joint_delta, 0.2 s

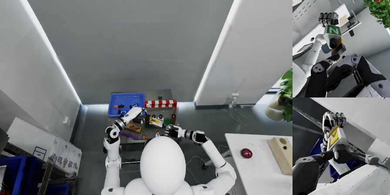R joints -35 -42 20 -112 -122 49 -27, 422 -65 203, 15 90 40, 54 27 -80, 28, tips -5 111 212, -5 156 204, -15 117 145, -33 120 143, -51 125 142. L joints -46 6 3 -121 -32 24 -71, 445 45 286, -17 -95 -26, 81 -28 52, 5, tips 85 111 174, 85 149 178, 74 120 126, 90 121 117, 107 125 111. Camera -59 52 1117, 62 -1 -78, -1 -100 0

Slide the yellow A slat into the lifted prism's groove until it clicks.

R500500500500500500500472t500500500i500500500 L516487464472459515518499t500500500
